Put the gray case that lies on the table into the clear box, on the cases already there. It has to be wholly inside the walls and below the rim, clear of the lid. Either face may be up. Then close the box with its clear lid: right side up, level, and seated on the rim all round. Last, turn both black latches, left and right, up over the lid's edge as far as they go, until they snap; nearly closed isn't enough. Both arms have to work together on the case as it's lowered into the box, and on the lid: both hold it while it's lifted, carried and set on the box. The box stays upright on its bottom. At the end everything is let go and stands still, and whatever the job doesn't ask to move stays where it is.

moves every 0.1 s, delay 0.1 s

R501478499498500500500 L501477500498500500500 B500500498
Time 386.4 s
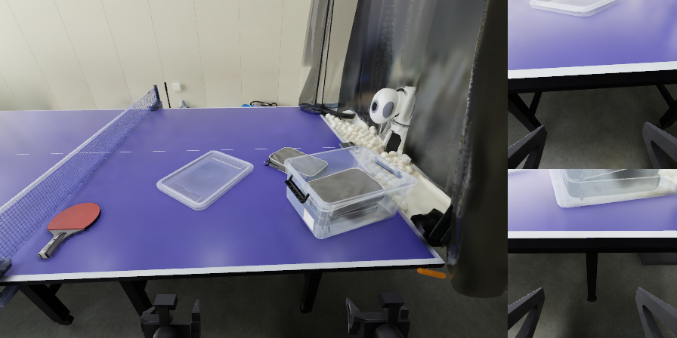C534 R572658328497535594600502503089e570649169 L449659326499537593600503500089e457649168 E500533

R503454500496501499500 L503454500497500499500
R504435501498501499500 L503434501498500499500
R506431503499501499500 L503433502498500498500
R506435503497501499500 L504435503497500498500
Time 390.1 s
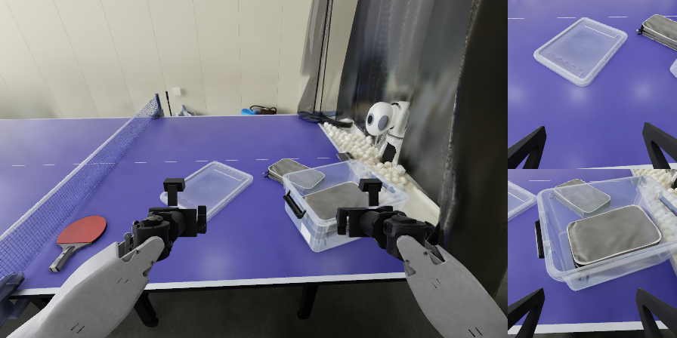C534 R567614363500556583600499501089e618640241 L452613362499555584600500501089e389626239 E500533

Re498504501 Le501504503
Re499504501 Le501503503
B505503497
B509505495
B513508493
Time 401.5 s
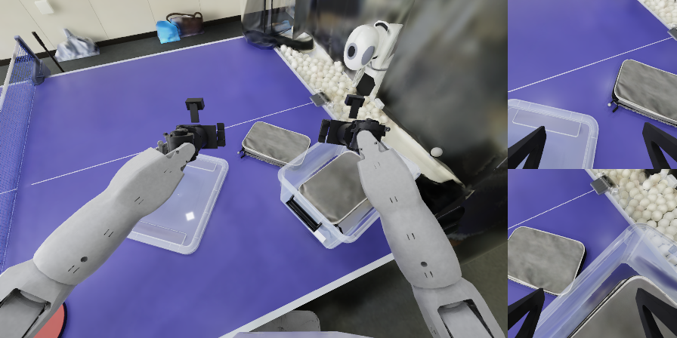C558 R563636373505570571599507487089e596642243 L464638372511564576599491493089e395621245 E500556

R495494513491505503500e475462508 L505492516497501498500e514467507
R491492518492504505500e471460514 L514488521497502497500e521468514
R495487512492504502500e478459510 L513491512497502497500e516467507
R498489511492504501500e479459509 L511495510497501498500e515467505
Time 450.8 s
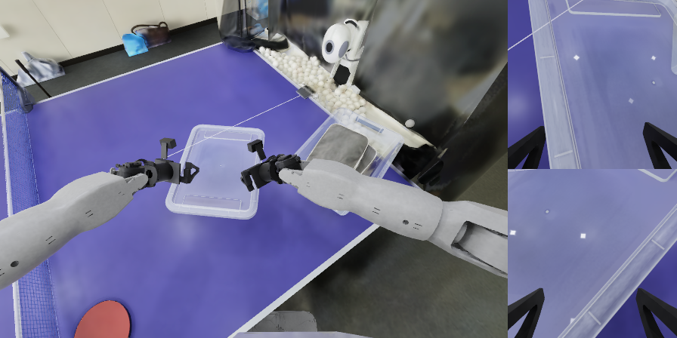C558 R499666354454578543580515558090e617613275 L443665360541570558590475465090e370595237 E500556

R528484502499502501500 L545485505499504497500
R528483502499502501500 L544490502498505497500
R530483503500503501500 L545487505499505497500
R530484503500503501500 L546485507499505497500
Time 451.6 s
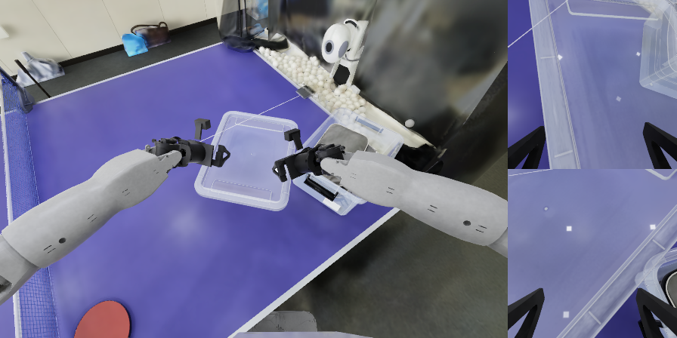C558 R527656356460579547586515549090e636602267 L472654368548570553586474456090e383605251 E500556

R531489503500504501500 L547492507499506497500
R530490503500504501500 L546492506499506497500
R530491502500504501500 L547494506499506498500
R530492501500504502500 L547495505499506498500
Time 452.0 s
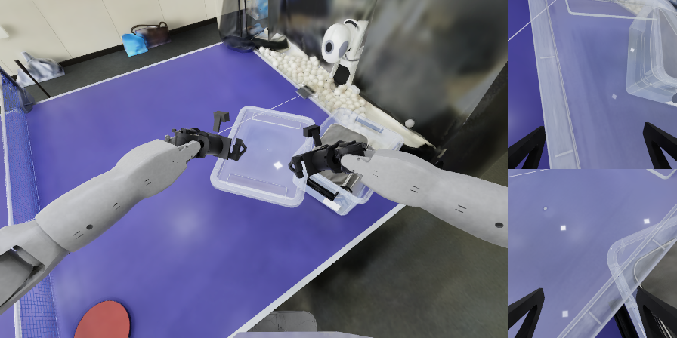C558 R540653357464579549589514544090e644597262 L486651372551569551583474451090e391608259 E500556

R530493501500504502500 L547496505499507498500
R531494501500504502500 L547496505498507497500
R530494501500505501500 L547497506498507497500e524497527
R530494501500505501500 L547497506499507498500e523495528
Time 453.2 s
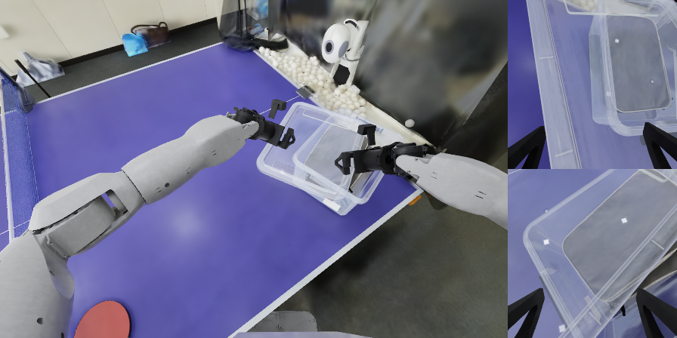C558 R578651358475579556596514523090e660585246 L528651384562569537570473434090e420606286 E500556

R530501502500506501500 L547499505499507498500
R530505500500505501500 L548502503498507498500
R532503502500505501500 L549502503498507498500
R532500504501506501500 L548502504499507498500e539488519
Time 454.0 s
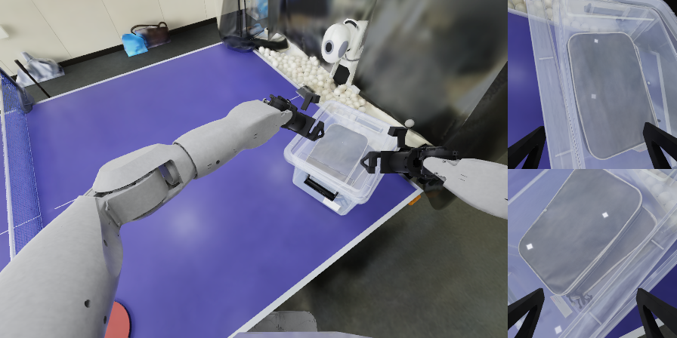C558 R600655359483580558599514509090e664580239 L554652392567569527559472424090e444600298 E500556

R512497504501502501500 L524502497499504498500
R515499503500503498500 L512504501
R520503501499504496500 L504503506
R522503501499504496500 L496506512501497503500
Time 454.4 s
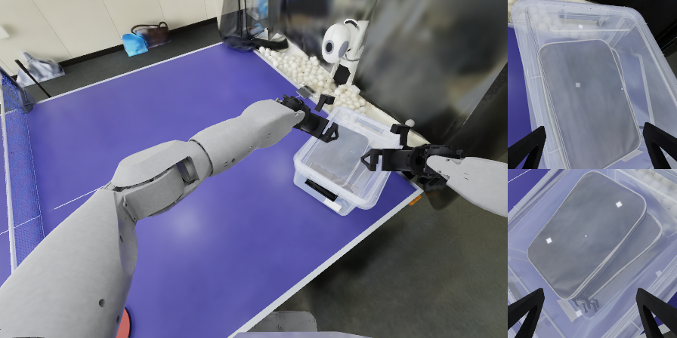C558 R598653360479578560598518510090e664580238 L566651387572566520551468421090e450599300 E500556

R523503501500504496500 L494507513501497503500e505492505
R523503502500504496500 L494509512501498503500e505492505
R525504501499504496500 L493507514501498503500
R525504501499504496500 L497504514502498503500
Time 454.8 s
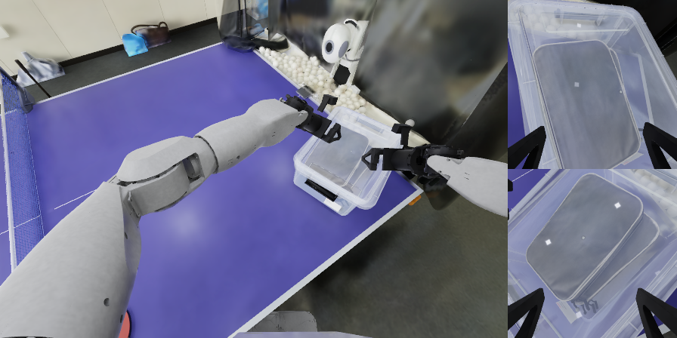C558 R599652360480577560598518509090e664580238 L567652389572566519551467420090e453597301 E500556

R523504500499504497500 L494505511502497503500
R520503500499503497500 L491507509501497503500
R518503500499503496500 L487508510501497503500
R519503500499503496500e501501496 L487508510501496503500
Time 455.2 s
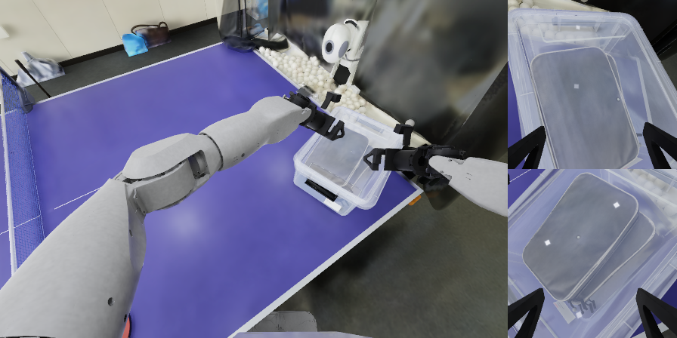C558 R600653360480577560598519508090e665580238 L570651389573566519550467420090e455596302 E500556

R518503501499503496500 L486509510501496504500
R517505499499502496500 L486509510501496504500
R511506497498501497500 L491506506501498502500
R508498502 L494504503
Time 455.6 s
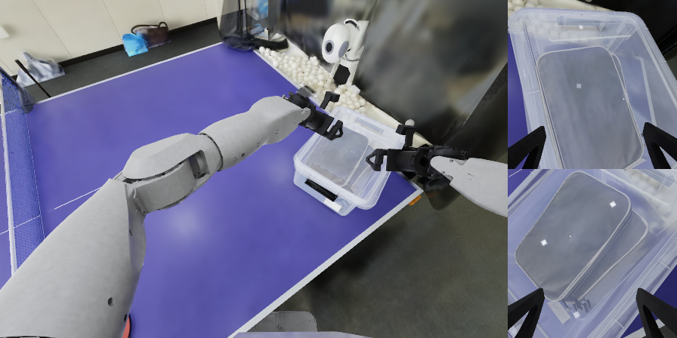C558 R603655359483579559598516507090e665580237 L568652391571567521552469420090e455596302 E500556

R506497503 L496503502
R504499501 L496502502
L498501501
hold
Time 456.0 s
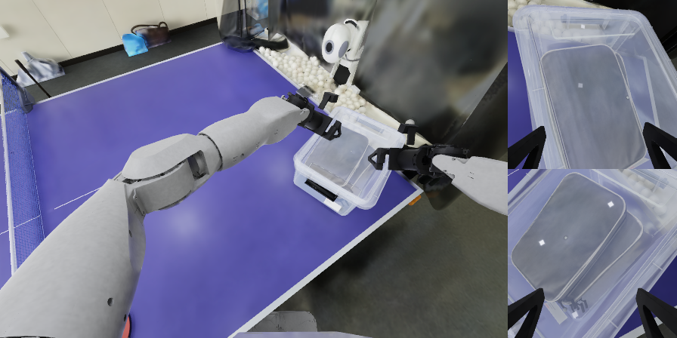C558 R605653361484578560599516506090e665580237 L567652391571567521553470421090e455596302 E500556

hold
hold
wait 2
R504501496500500502500 L497500501500496500500
R509503492500499504500 L493501502500492501500
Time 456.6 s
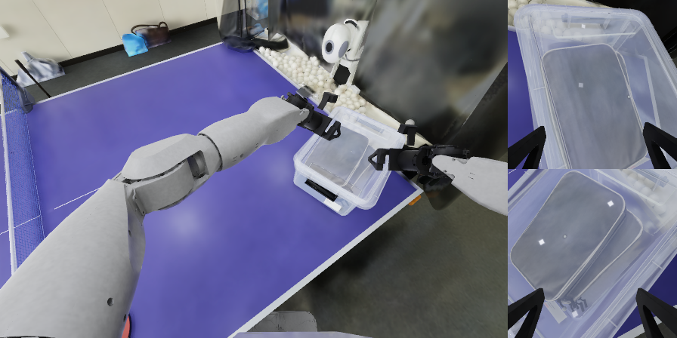C558 R605654360484578560599516506090e665579236 L567653392570568523554471421090e454597302 E500556

R516505488500498506500 L490503500499489500500
R521506486499499507500 L488504500499487501500
R519511488499500505500 L490509499499490500500
R514515491 L493514497499494500500
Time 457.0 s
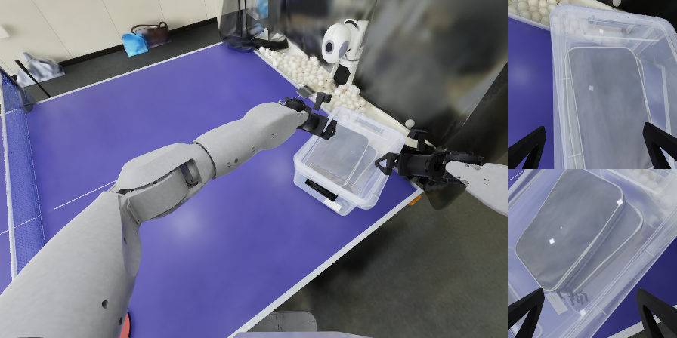C558 R612656356476577559597524508090e667576232 L562654393563569535568473432090e451601299 E500556

R505520495 L497519499
R498524498 L500522499
R495519500 L501517500
R493513501 L504511499
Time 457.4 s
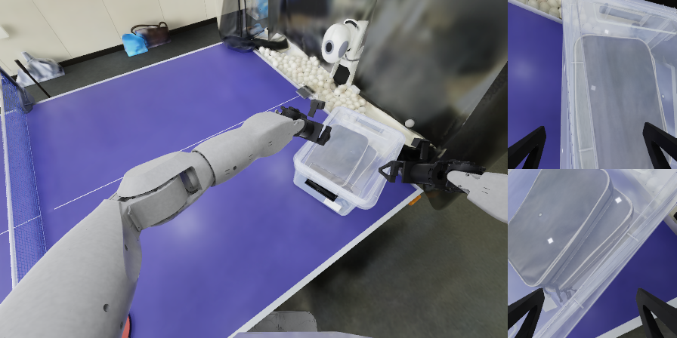C558 R615663354476577559597524507090e667576231 L559662394562570537570473434090e451604297 E500556

R493507502 L508505497
R493504504 L510502496
R490502505 L512500495
R488500506 L512500494
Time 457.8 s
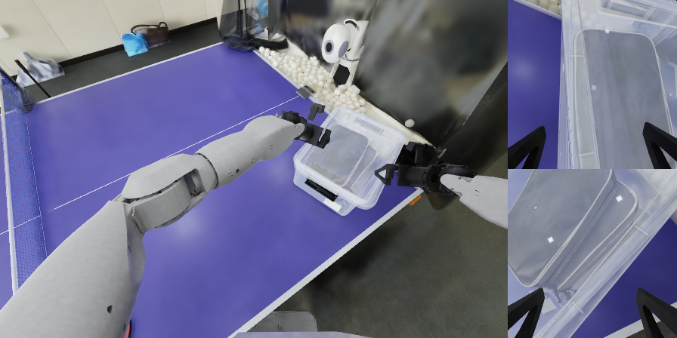C558 R613666354476577559597525507090e666579232 L561664393562569537570472434090e453606296 E500556

R487499507 L513499493
R487499508 L514498492
R487499508 L514497493
R486499508 L515497492
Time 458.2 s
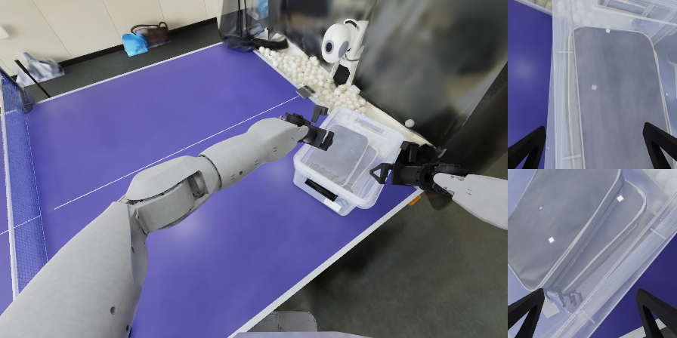C558 R609667356476577559597525507090e665581234 L563665391561570537570473434090e454606296 E500556

R490498505 L512496494
R492497503 L510495495
R493491502 L510489494499502498500
R493486503 L510484494499502498500
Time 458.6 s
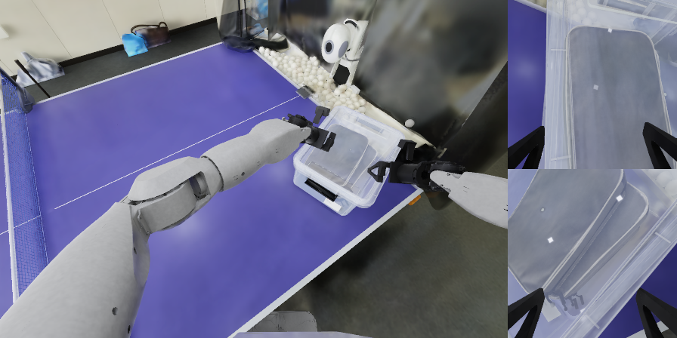C558 R609667357477578558597524507090e665582235 L564665391560571538572475435090e454606296 E500556

R494483504 L511480498499503497500
R493479508502500502500 L512478503499503497500
R494481511502501502500 L513481507500504497500
R494486510502502502500e497506502 L514485508500504498500
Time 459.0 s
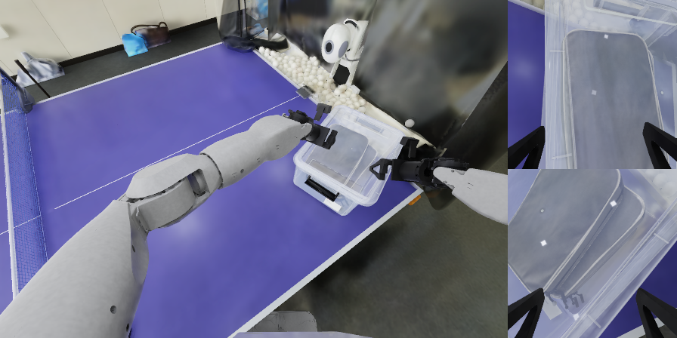C558 R609663358478578558597523505090e665581235 L564661392561571536570473433090e455605297 E500556

R494492508e497507502 L514488507500503498500
R491498504 L513491502
R492505498498500501500 L510494502500502499500
R495499502499501501500 L506496504e507489506
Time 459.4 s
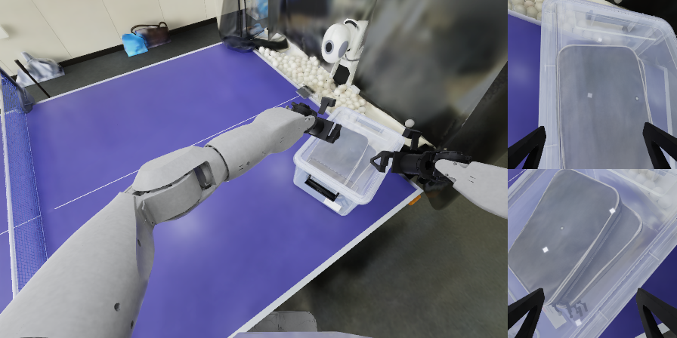C558 R608660361478577560597525504090e664582235 L569658393564569533566471431090e458601299 E500556

R497497505500502501500 L504497508501502500500e507488507
R497496506 L506491510
R497497505 L506490508
R497498503 L506494502
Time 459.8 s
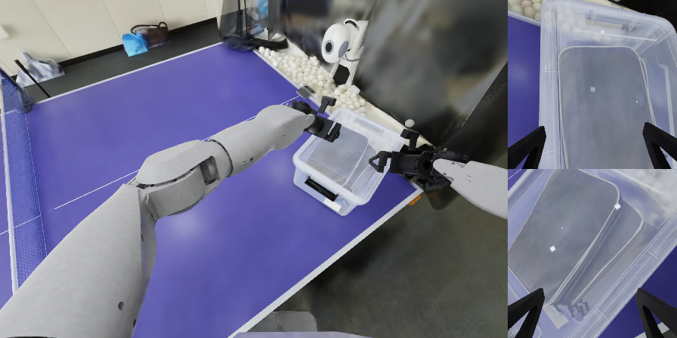C558 R608660362479578559597525502090e664583236 L568658396564570533566473430090e460599301 E500556

R498498502 L505496499
R497498502 L503497500
R497498502 L503498500
R498498502 L503498499
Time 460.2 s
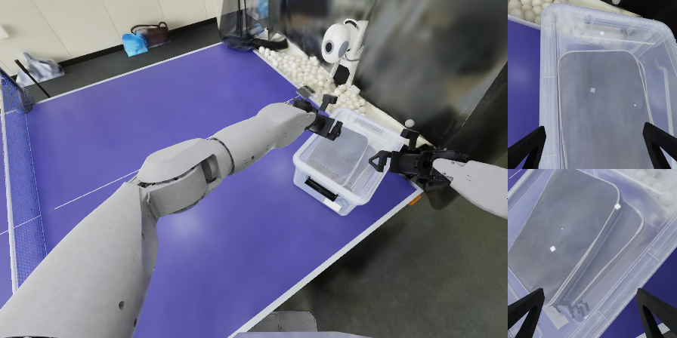C558 R608660362479577560597525502090e664583236 L569658396564570533565473430090e461598301 E500556

R499499501 L503498499
L502498500
L502499500
L502499500
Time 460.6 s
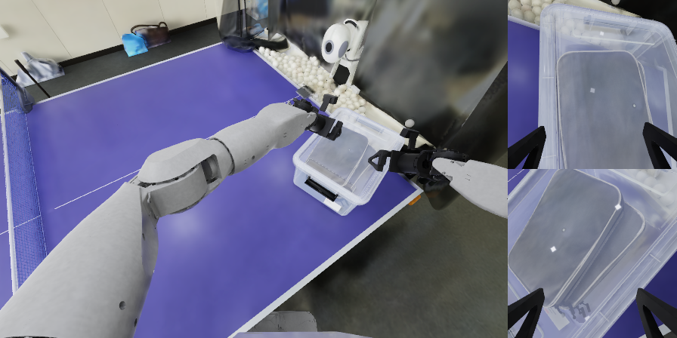C558 R608660362479577560597525502090e664583236 L569657396564569532565472429090e461598301 E500556

L500499500
hold
hold
R506501494500501500500 L491501506500501500500
R511502489 L482503511
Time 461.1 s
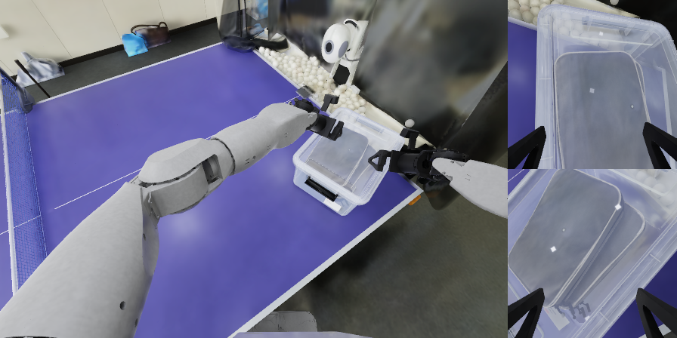C558 R608660362478577560597526502090e664583236 L570657396566569531564471429090e461598301 E500556

R514506487 L478508515
R516512486 L478513515
R509520490 L486520508
R503527494 L495525502
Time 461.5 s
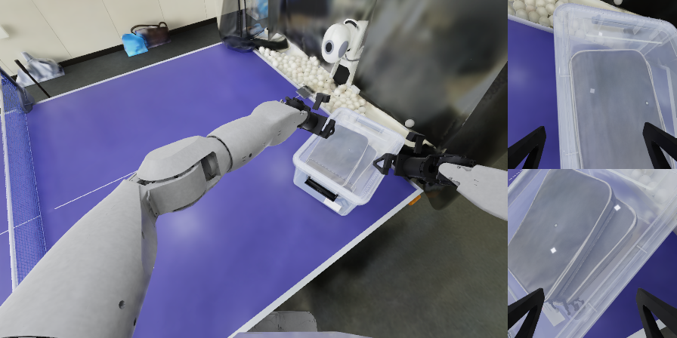C558 R612662359479577561597526501090e665582234 L562661401565569532564472429090e461598301 E500556

R500523498 L501521498
R495515499 L506515494
R494507501 L509507494
R494504503 L508504495
